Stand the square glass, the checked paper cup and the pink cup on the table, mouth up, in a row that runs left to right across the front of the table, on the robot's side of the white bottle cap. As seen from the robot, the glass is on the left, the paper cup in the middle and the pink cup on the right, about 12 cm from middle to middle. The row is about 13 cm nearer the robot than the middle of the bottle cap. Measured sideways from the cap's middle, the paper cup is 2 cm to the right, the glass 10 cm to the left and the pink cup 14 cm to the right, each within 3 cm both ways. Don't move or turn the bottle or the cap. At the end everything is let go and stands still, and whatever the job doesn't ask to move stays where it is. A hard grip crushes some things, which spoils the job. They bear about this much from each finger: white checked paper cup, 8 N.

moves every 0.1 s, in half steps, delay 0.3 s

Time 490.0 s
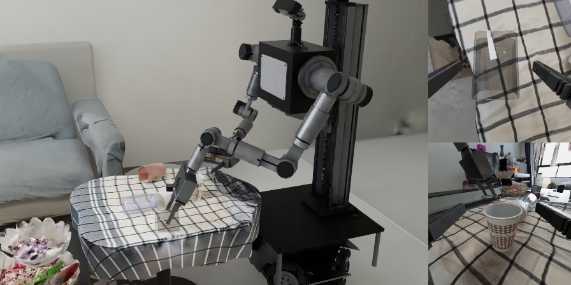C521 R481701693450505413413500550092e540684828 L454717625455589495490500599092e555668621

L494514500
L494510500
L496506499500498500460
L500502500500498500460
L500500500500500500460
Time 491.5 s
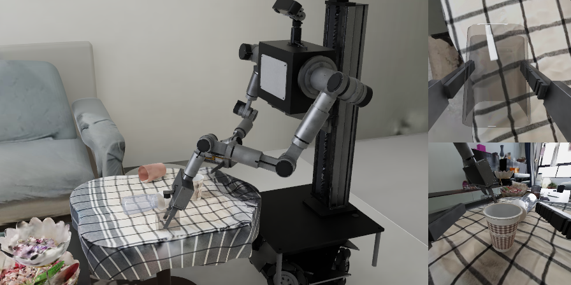C521 R481701693450505413413500550092e540684828 L452721624456590495489501599060e554667621

L498472499
L498492499
hold
hold
hold
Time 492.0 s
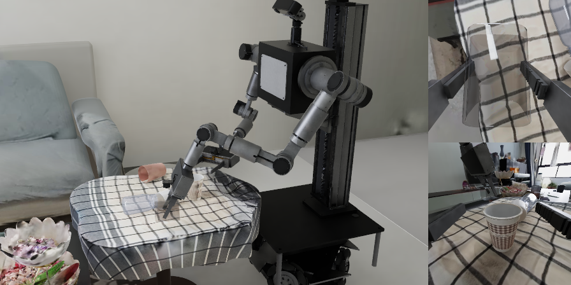C521 R481701693450505413413500550092e540684827 L451712624456590494489501599060e551665621

R491496507508502495500 L508500507508492495490
R483492513514504490500 L514502514517484489490
R480490514515504488500 L515502516521482489490
R482492515517504489500 L518502515521482489490
R479494516515504488500 L518502515519480488490
R480496514515504488500 L515502516519480488490
R480496514516506491500 L515502516519482488490
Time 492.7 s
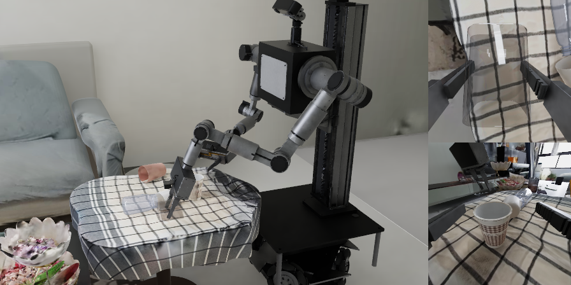C521 R477700695449517416415500552092e547684825 L454713626463593501478490597060e549663623

R479498516517506489500 L518502515519482488490
R479500516517504489500 L518502515521480489490
R477500515516504491500 L517502517521480489490
R477500515517504489500 L517502517519482488490
R477500515515504488500 L515502516520482486490
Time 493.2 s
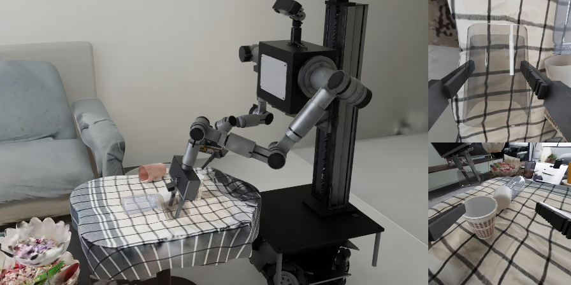C521 R472699700448535422417500555092e556684814 L459714630473595512459477588060e547661625

R477500515514504490500 L516500514520480486490
R477502515516504491500 L518500515519480488490
R480504514517504489500 L518502515519482488490
R477502515517506489500 L517502517521482489490
R477502515516504491500 L516502514519482488490
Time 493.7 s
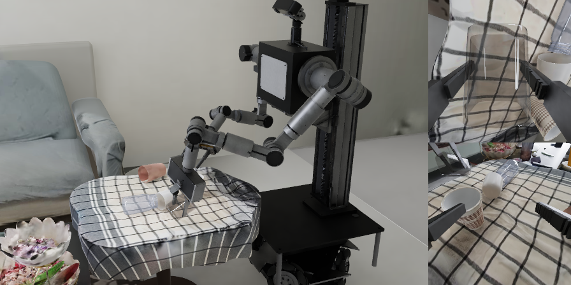C521 R467701704450552431419500558092e554685803 L464714634480595526441467574060e545659626

R476500514516504491500 L515502516519480488490
R476502514517504489500 L517502517519480488490
R477502515517504489500 L517502517519482488490
R477502517516506491500 L518502515522482487490
R477502515516506491500 L518502515522482487490
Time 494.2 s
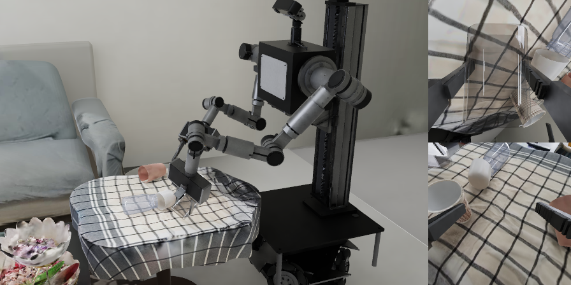C521 R461701708453567442421498561092e544684792 L468715638484590540425463555060e545659627

R477502515515504488500 L516502514519482488490
R477502515517504489500 L517502517519480488490
R477502515516504491500 L517502517519480488490
R477502515516504491500 L518502515520482486490
R477504515517504489500 L518502515522482487490
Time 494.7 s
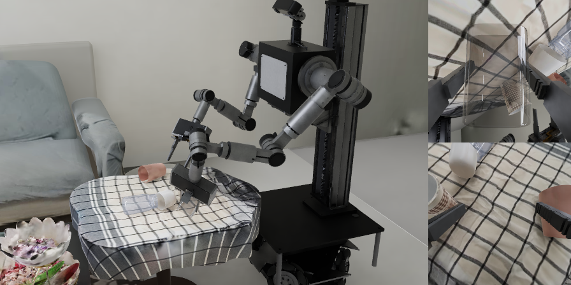C521 R455703713459579455423496564092e532681783 L472715642486583554413463533060e546660628

R477502515517504489500 L515502516521482489490
R477502517516504491500 L516502514519480488490
R477502517516504491500 L518502515520480486490
R477502515516504491500 L517504517520482486490
R479502516517504489500 L517502517519482488490
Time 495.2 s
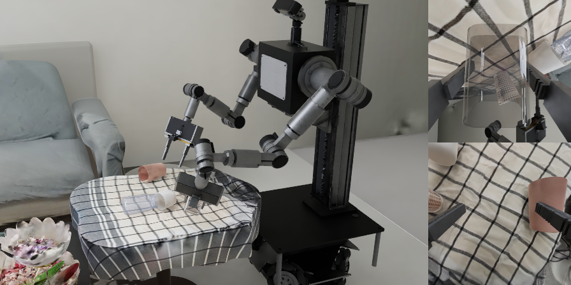C521 R449704717466589470425493566092e519676776 L476715646484573566405470511060e548662630

R477502517517506489500 L518500515521482489490
R477502515516506491500 L518502515521482489490
R477502515516504491500 L515502516519482488490
R477502515516504491500 L515504516520482486490
R479502516516504491500 L516504514519482488490
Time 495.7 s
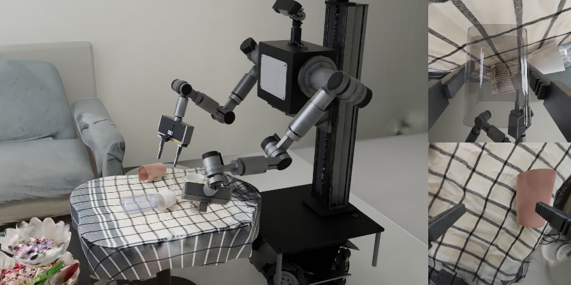C521 R444705722474595486427490568092e507669771 L481716650479562576402481489060e552665633

R480502514514504490500 L516502514519482490490
R486500510509502493500 L511502510514488492490
R488500510508502495500 L507504509508492495490
R485502512511504493500 L507504509508494495490
R486500510511504493500 L507504509508494495490
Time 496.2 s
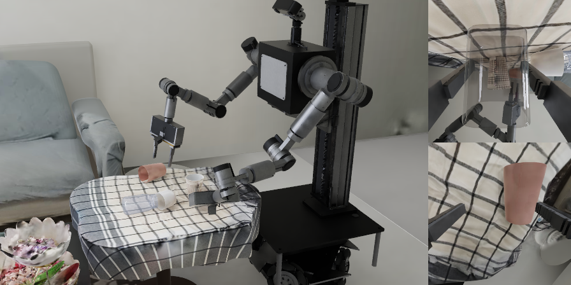C521 R438706725482598500428487569092e498661767 L485717653472551581404495471060e556668638

R490498505505502498500 L505502504503496497490
R492500504503500499500 L503502503
R491502507505500498500 L503504503
R489502507505502498500 L503504503
R489500507e498486489 L503504503
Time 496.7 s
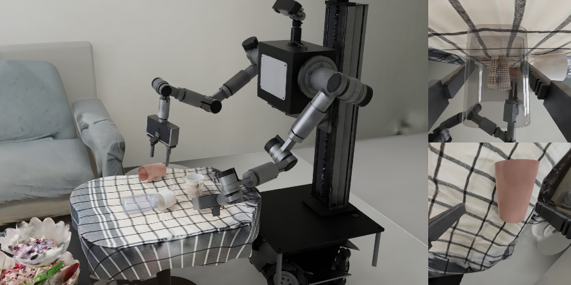C521 R436706728487599508429486569092e493655765 L487718655470548583406500466060e558669640

R492500505503500499500e498488489 L503504503
R494502504503500497500 L503504503
R495500502
R495500502503502499500 L502504501
R494502504 L500506500
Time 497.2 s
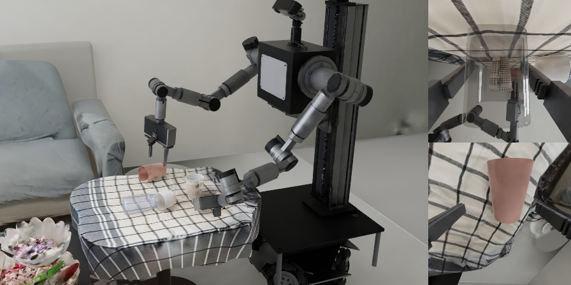C521 R434707730490599511430485569092e492652764 L488719656470548583406500466060e558669640

R494500504 L500506500
R495500502503500499500 L502504501
R495500502 L501504503
R495500502 L499504502
R495500502503500499500 L500504500
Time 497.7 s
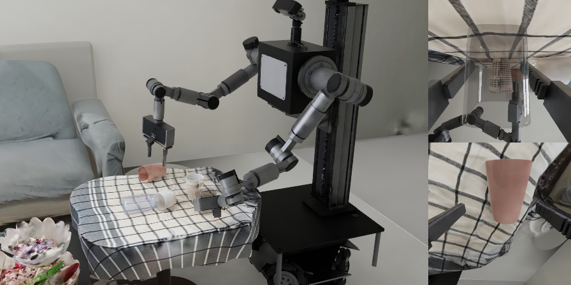C521 R433707730491599513429485569092e490650763 L488720656470548583406500466060e558670640

R496500505e502490490 L500504500
R495500502e503494491 L500504500
R496502505 L499504502
R497500503503502499500 L500504500
R495500502 L502506501
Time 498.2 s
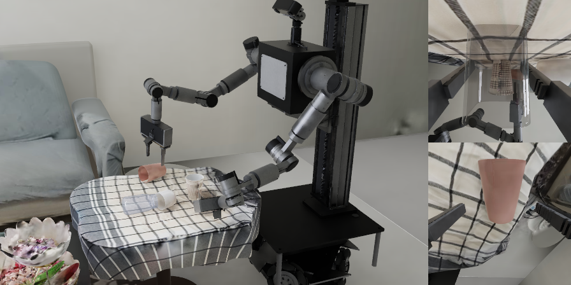C521 R431707731491599515430483569092e489648762 L488721656470547583406500466060e559670640

R495500502 L502506501
R495500502 L500506500
hold
hold
hold
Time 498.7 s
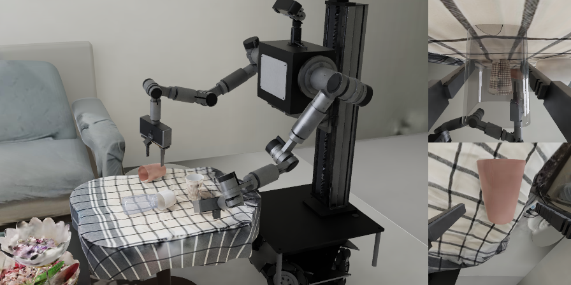C521 R431707731493598516430484569092e488647762 L487721657470547583406500466060e559670640

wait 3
L501502498500500500533
L501502498500500500533
L503502499500500500527
L502500501500500500514
hold
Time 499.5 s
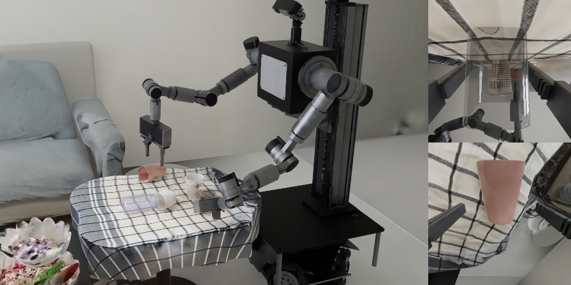C521 R431707731493598516430484569092e488647762 L487721657470547583406500466071e559670639

hold
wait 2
L502492494
L504486489
L511462470
L517440453
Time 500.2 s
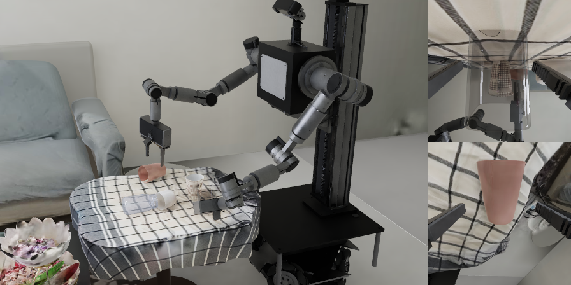C521 R431707731493598516430484569092e488646762 L487721656470547583406499466092e559670639

L517432447
L518434445
L510462467
L501490492
hold
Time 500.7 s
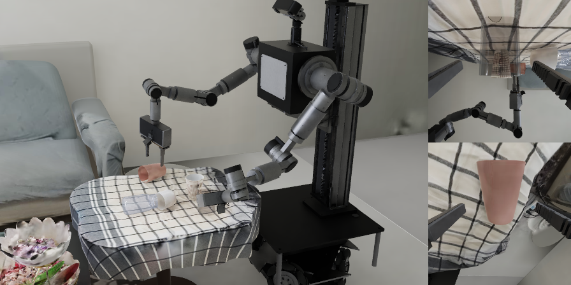C521 R431707731493598516430484569092e488646762 L492709646470547583406500466092e557669636

hold
hold
R499512502
R498524506
R498528506501502498500
R498528506
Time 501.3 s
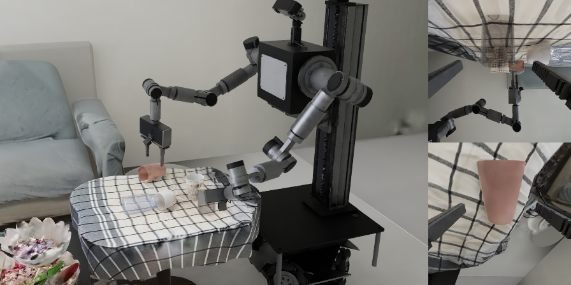C521 R430707731492598516430483569092e488647762 L492706643470548583406499466092e556668634

R495526507
R496518505
R497520503
R499526504
R500528506
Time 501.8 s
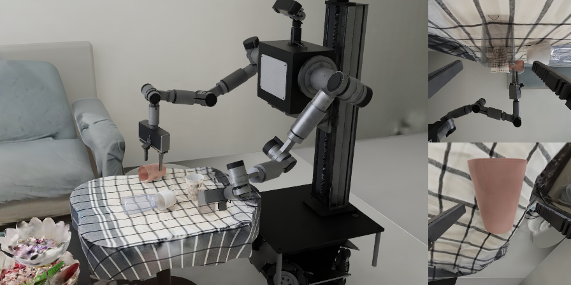C521 R429713733492598516430483570092e488647763 L492706643470548583406499466092e556668634

R498526506
R499526504
R499518504
R499512502
R499512502
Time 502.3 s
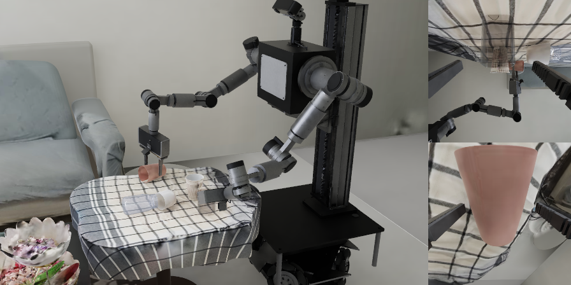C521 R428720734492598516430483570092e488649764 L492706643470548583406499466092e556668634

R499508502500502500460
R500502500500502500460
R500500500500500500460
R500500500500500500460
R500500500500500500460
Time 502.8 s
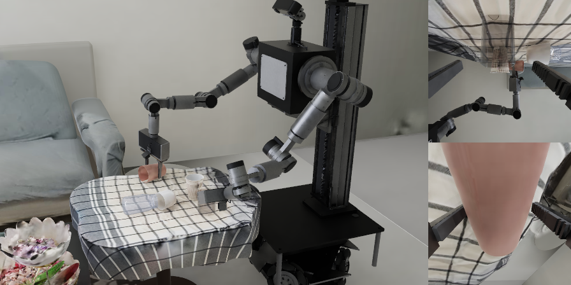C521 R428723734493598516431483570076e488649765 L492706643470548583406499466092e556668634

R500500500500500500460
R500500500500500500460
R500492500
R500486500
R500474500
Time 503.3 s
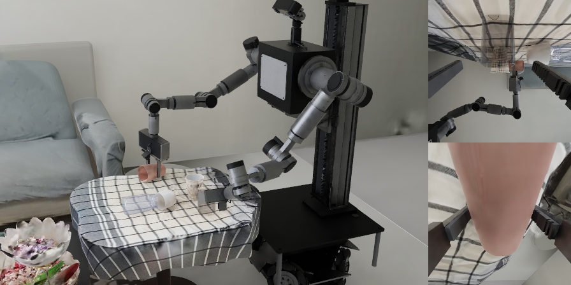C521 R428723734493598516431483570066e488649765 L492706643470548583406499466092e556668634

R500462500e505494487
R500456500e505492487
R501454498
R501472498
R501492498
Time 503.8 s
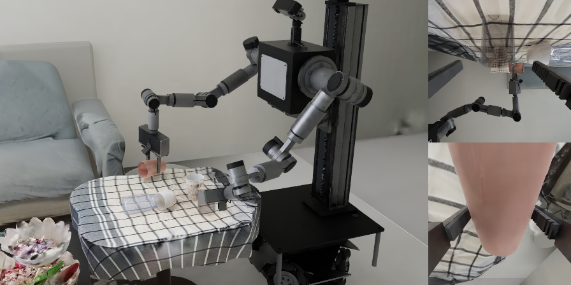C521 R428718735493598517431483571066e489649764 L492706643470548583406499466092e556668634

hold
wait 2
R509502493492496505490
R517502487481492510490
R526506486477492511490
R524504486476492513490
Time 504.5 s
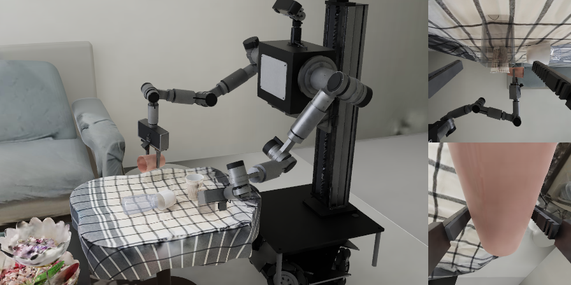C521 R428712734492599515431484570066e490649763 L492706643470548583406499466092e556668634

R525506484477492511490
R525506484477492511490
R524504486476492513490
R524504486477492511490
R524504486477492511490
